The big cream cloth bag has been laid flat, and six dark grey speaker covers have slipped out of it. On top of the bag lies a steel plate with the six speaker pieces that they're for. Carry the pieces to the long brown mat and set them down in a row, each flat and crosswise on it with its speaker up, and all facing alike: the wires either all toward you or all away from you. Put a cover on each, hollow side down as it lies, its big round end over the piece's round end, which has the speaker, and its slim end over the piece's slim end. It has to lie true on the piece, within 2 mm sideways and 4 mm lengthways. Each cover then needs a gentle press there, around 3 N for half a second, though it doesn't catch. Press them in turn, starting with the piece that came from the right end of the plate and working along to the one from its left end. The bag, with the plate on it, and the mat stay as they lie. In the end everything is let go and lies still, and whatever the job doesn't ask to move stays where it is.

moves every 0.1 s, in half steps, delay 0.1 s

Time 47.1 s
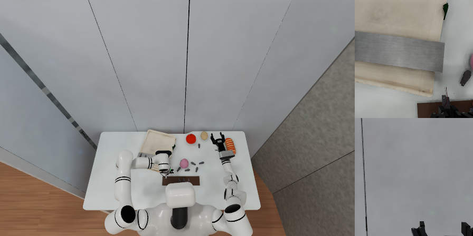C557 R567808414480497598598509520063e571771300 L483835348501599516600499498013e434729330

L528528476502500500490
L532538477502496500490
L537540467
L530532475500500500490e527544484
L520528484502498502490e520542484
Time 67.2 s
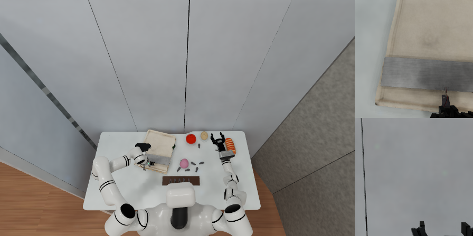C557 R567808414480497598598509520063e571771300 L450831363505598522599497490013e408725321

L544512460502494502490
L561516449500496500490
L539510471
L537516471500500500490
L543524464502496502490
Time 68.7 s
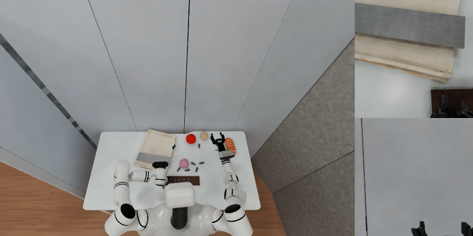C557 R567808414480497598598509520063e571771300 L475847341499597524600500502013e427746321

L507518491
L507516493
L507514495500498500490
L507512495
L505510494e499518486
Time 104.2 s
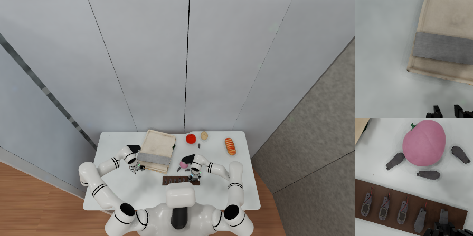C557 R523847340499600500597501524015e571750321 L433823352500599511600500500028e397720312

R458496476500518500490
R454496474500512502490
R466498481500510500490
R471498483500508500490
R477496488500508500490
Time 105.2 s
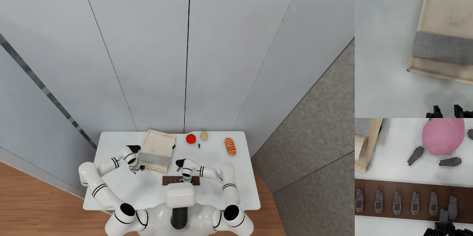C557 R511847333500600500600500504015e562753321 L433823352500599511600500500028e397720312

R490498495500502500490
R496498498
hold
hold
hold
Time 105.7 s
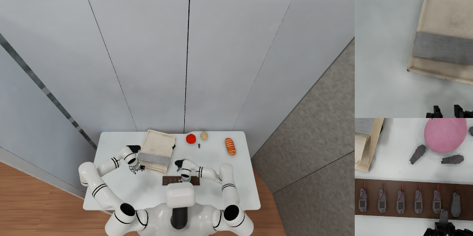C557 R510847333500600500600500503015e560753321 L433823352500599511600500500028e397720312

R495502510
R492506519
R494510524
R494512522
R494510518
R493508513
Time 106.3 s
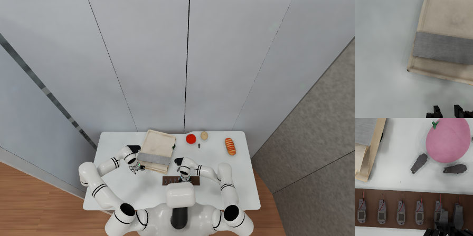C557 R510849338500600500600500503015e558753321 L433823352500599511600500500028e397720312

R493508509
R495510506e495490506
R498510502e497490506
R500506504
R500506502
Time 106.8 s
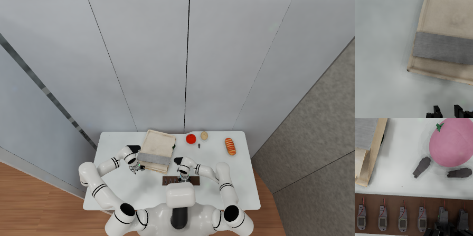C557 R509851339500600500600500503015e556752321 L433823352500599511600500500028e397720312

R500504500
R500504500
hold
hold
R500504498e501490506
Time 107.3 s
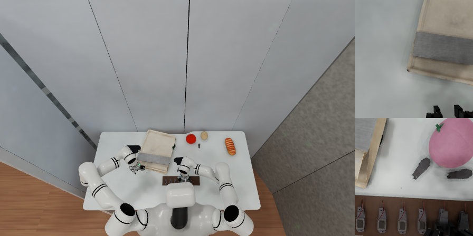C557 R509852339500600500600500503015e556752322 L433823352500599511600500500028e397720312

R500504498e501488508
hold
hold
hold
hold
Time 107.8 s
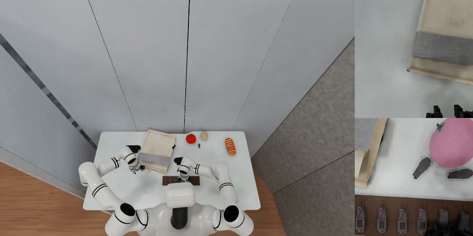C557 R509852339500600500600500503015e555751322 L433823352500599511600500500028e397720312

R500502500500500500514
R500502500500500500507
R500502498500500500505
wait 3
R500494500
R500490500
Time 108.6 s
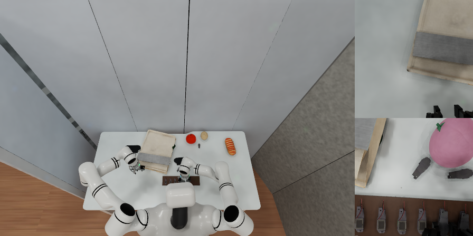C557 R509852339500600500600500503022e556751322 L433823352500599511600500500028e397720312

R502488502
R502488504
R500492504500498500478
R501494506500496500478
R501500506502496500489
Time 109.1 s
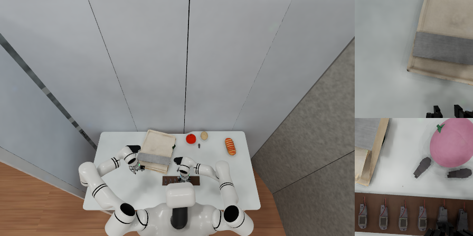C557 R508850339499600499600501505000e556750323 L433823352500599511600500500028e397720312

R501504508
R502506504e496492504
R502506502e495492506
R501504506
R501504506
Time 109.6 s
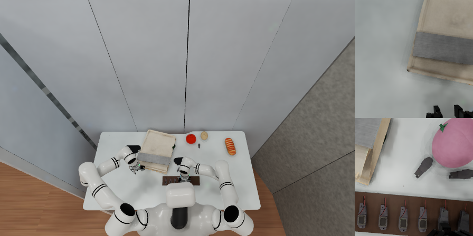C557 R509851339499600500600501506000e556749323 L433823352500599511600500500028e397720312

hold
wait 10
R502498502
R502496502
R502492502
R502488502
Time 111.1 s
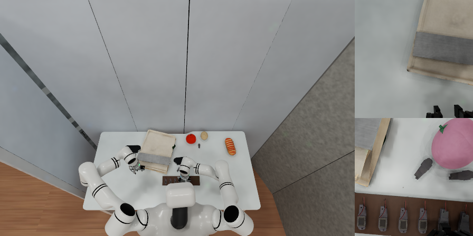C557 R509851340499600500600501506000e556749324 L433823352500599511600500500028e397720312

R500476502500500500528
R500464502500500500528
R502476504500546500521
R502492504500592500505
R504500500500604498500
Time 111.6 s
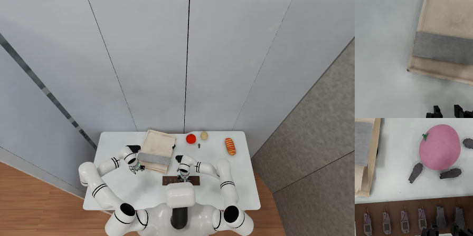C557 R509846340499600501596501471027e557748324 L433823352500599511600500500028e397720312

R502500498498606500500
R502500498498604500500
R504502498500604498500
R500502498500604500500
R500500496500604500500
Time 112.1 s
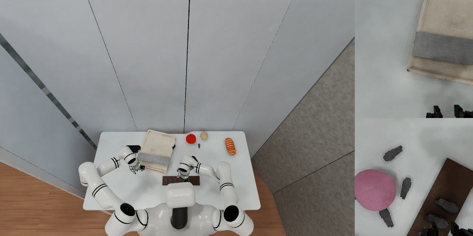C557 R509846340500600501525501403028e557751322 L433823352500599511600500500028e397720312

R509486511500564502500
R512474525500522504500
R523456552502518504500e526468518
R530446567501522506500e528462523
R533454577505524507500
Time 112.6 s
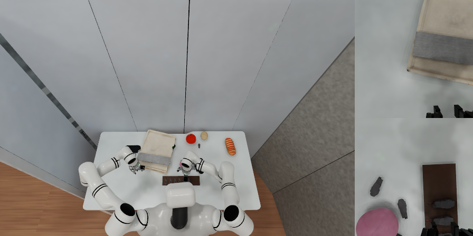C557 R511838348495600501489500401028e560750323 L433823352500599511600500500028e397720312

R536468571504524504500
R529476561504520504500
R527490563506522505500
R525504558503520506500
R523508552502518504500
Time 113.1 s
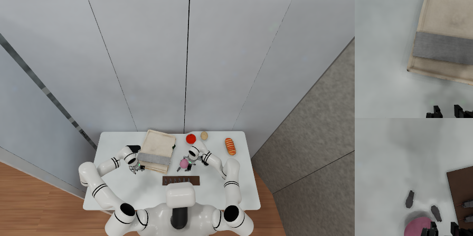C557 R519835364491599506470503405028e564746325 L433823352500599511600500500028e397720312

R518506542502516504500
R509506531504510504500
R508508523502508502500
R508510519502506500500
R505506514502506502500
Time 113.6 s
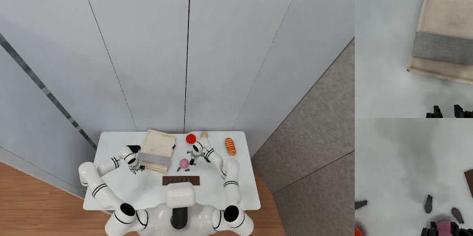C557 R523837372490599508461504408028e563745325 L433823352500599511600500500028e397720312

R503504514
R507506513500504500500
R503506512500506500500
R501504512502504502500
R499502508
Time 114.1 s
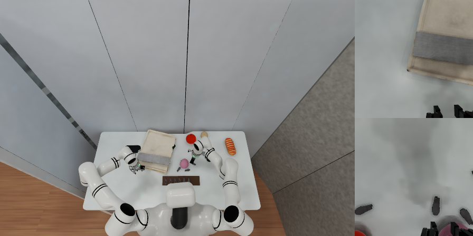C557 R524839375489599509457504410028e562745325 L433823352500599511600500500028e397720312

R502500504
hold
hold
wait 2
R500516500
R502532498
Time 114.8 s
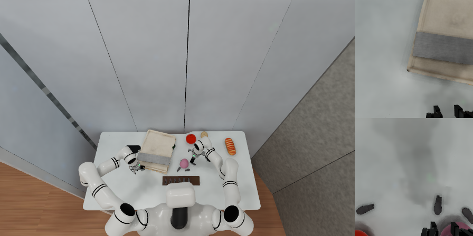C557 R524840376489599510457504410028e561746325 L433823352500599511600500500028e397720312

R503542494
R505542494
R503536494
R501528494498502500500
R500522496
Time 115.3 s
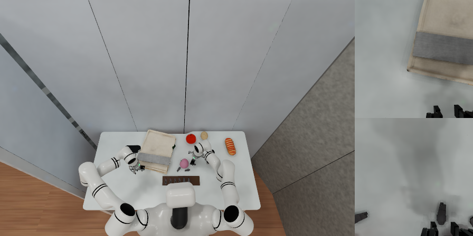C557 R525849375489599510457504410028e557749324 L433823352500599511600500500028e397720312

R498516498
R496510498
R496510500
R498510500
R498510498500500500495
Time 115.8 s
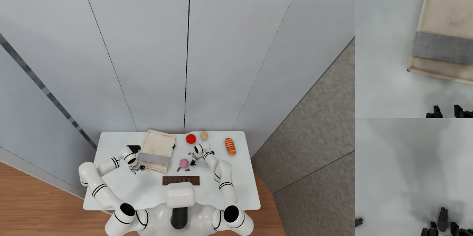C557 R525852375489599509456504410028e554749323 L433823352500599511600500500028e397720312

R496508500500500500495
R498506500500500500492
R496504500500500500494
R498502500500500500494
R498502500
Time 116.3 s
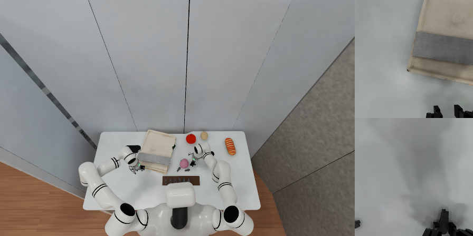C557 R525853375489599509456504410018e553750323 L433823352500599511600500500028e397720312

R498502500500500500482
R500502498500500500484
R500500498500500500486
R500500498500500500486
R502502500500500500486
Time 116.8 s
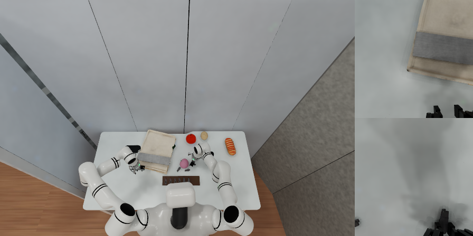C557 R524853375489599510456504410015e553750323 L433823352500599511600500500028e397720312

hold
hold
hold
R506490501
R510480503
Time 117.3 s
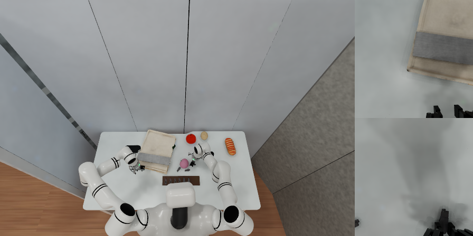C557 R524853375489599509456504410015e555749323 L433823352500599511600500500028e397720312

R526450506
R537426509
R531450511507454495490
R516484505511408491490
R500498500511396491490
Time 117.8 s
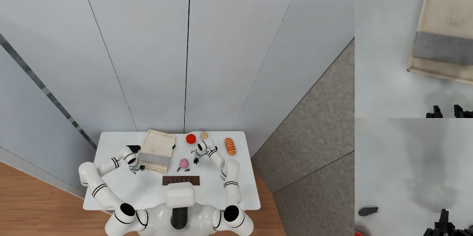C557 R530843376489599509481507402015e564747324 L433823352500599511600500500028e397720312

R496498502513396491490
R498496504513398491490
R498498502513398491490
R487488485504432496490
R473480463496466500490
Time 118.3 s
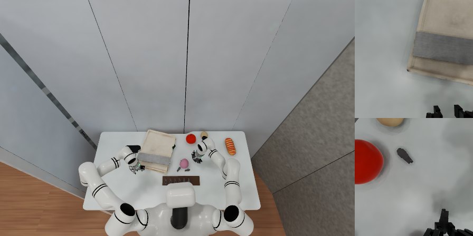C557 R528842375488599509571514431015e565745325 L433823352500599511600500500028e397720312

R468474449494470499490
R465472445494466499490
R477482460496476500490
R475488460494476497490
R467488447494468495490
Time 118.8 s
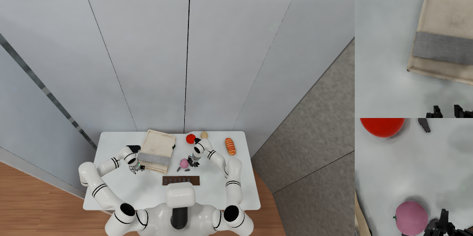C557 R522837363489599501586510450015e566744325 L433823352500599511600500500028e397720312

R468490459496476500490
R470498459494474499490
R468504449494468495490
R470502457496478498490
R472508459496476498490
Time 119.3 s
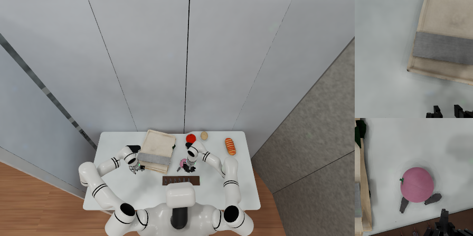C557 R513836352491599494596507472015e562744326 L433823352500599511600500500028e397720312

R470518449494468495490
R470514457494476497490
R473518461496480498490
R477522464496478498490
R473522461496480498490
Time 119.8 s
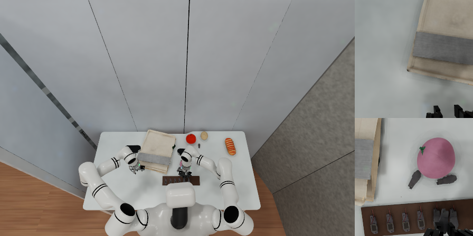C557 R508841342496599488600503493015e555746325 L433823352500599511600500500028e397720312

R478516472498486498490
R482514478498486498490
R487512483500488498490
R489510485500490500490
R489508487498492500490
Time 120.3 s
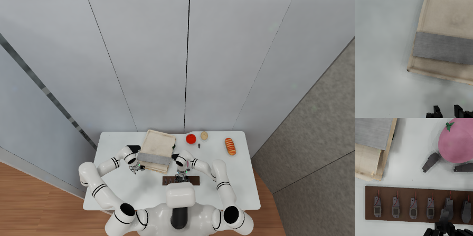C557 R504844336499599487600501504015e549748324 L433823352500599511600500500028e397720312

R491508489498494500490
R491506487500494500490
R491506487500494500490
R491506491500494500490e488488503
R494504495e491488505
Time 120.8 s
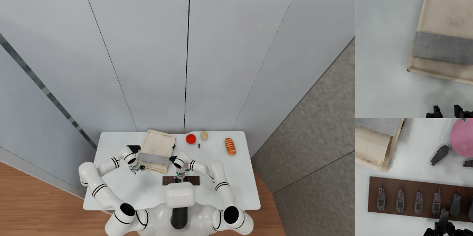C557 R502846333501599486600501510015e547748323 L433823352500599511600500500028e397720312

R498498502
hold
hold
hold
hold
R497502508
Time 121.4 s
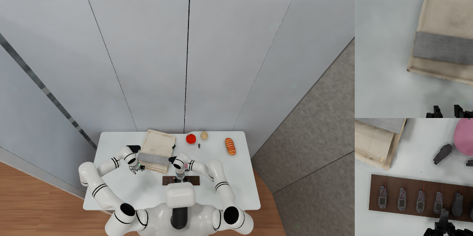C557 R502846333501599486600501510015e546747323 L433823352500599511600500500028e397720312

R495506516500502500490
R492510519500504500490
R491512515
R491510511500504500490
R491510509
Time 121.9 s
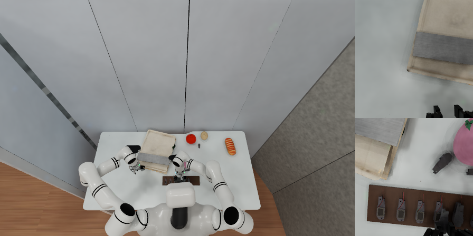C557 R501848338501599487600500507015e543747323 L433823352500599511600500500028e397720312

R495506506
R496506500
R496508498
R496508498e490492501
R498508500e492490503
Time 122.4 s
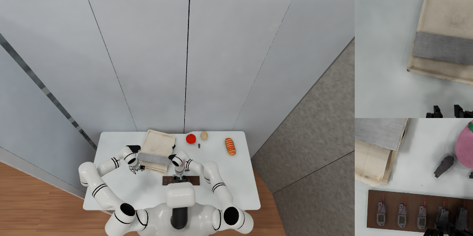C557 R501851338501599486600500507015e540748322 L433823352500599511600500500028e397720312

R498502504
hold
R498500500
R498502500
hold
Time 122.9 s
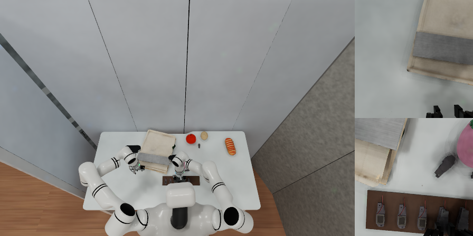C557 R501851338501599486600500507015e540747322 L433823352500599511600500500028e397720312

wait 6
R500498500
hold
hold
hold
hold
R500500500
hold
R500502500
hold
Re494492501
Re494492503
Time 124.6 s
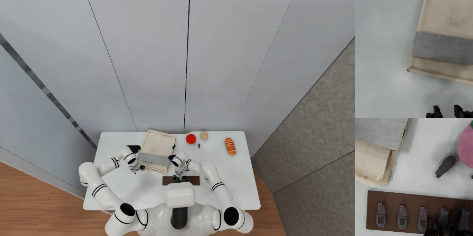C557 R501851338501599487600500507015e539746322 L433823352500599511600500500028e397720312

hold
hold
hold
hold
hold
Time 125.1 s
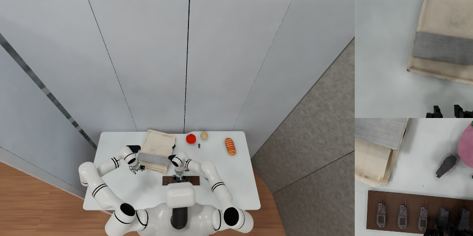C557 R501851338501599486600500507015e539745322 L433823352500599511600500500028e397720312

R500502500500500500514
R500502500500500500507
R500500500500500500505
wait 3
R500494500
R500490500
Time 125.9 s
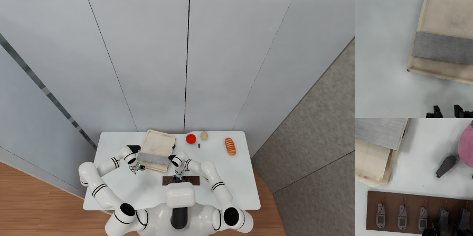C557 R500851338500599486600501507022e539745323 L433823352500599511600500500028e397720312

R502490500
R502490502502500500500
R500492504510500501478
R501496506514502501478
R502504504514500501489
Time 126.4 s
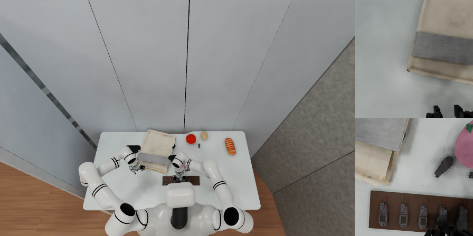C557 R500849338500600491600500506006e542744324 L433823352500599511600500500028e397720312

R501510508516500501500
R500508504510498501500
R500506502506498501500
R500506502
R500506500
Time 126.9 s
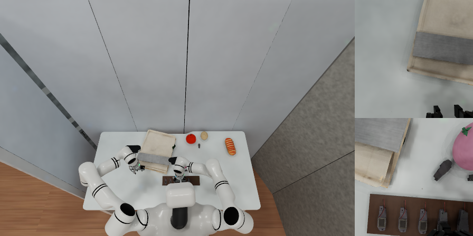C557 R500851339499600500600501506000e546744325 L433823352500599511600500500028e397720312

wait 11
R500498500
R500496500
R500484500502500500500
R500470500506500501500
R509452515514500501532
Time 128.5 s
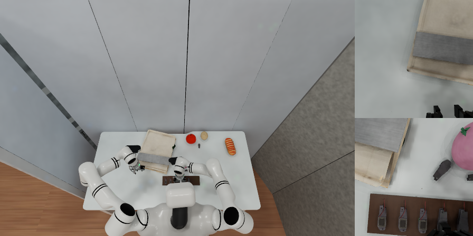C557 R500849339499600502600501505000e548742326 L433823352500599511600500500028e397720312

R520440528522500500532
R534448545524500500524
R539462554522498500506
R543470556522500500500e552496503
R541474554522500502500e554506497
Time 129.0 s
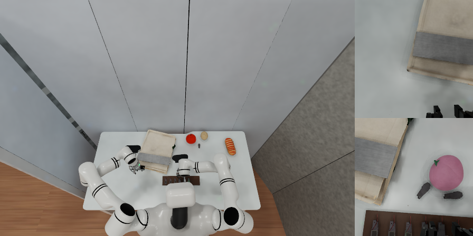C557 R508838351499597522600500505031e557735329 L433823352500599511600500500028e397720312

R546480550520502502500
R548482552520502500500
R545488554522502502500
R543494554522502502500e550526484
R546496552522502500500e548534478
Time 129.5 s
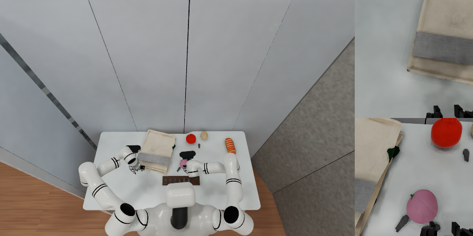C557 R519834365498591542600500504031e568737328 L433823352500599511600500500028e397720312

R546506550522504502500
R546512550520502502500
R544512550520502500500
R546516552522502500500e535550463
R540520546520502502500e534558455
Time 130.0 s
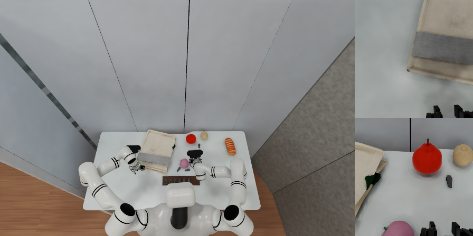C557 R530835380498580560600500504031e577744322 L433823352500599511600500500028e397720312

R537526531514504503500
R526520524510502501500
R518514522508502501500
R512510519508502501500e506530474
R511510515506500501500e508530473
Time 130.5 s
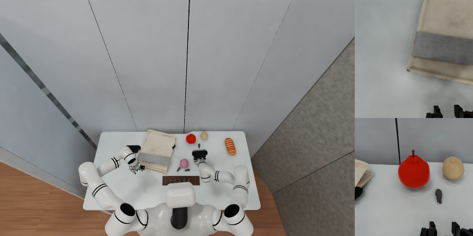C557 R537839388499573568600499503031e581752316 L433823352500599511600500500028e397720312

R509512507504502502500
R509508509
R505504510504500502500
R507504511506502503500
R507506509
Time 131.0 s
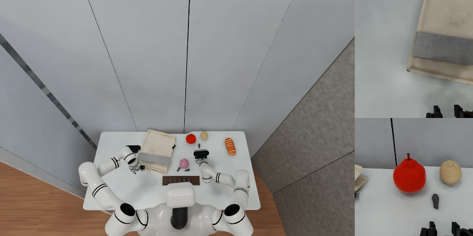C557 R540841391499570571600500502031e582756312 L433823352500599511600500500028e397720312

R504504504
Re501510490
Re501510490
hold
hold
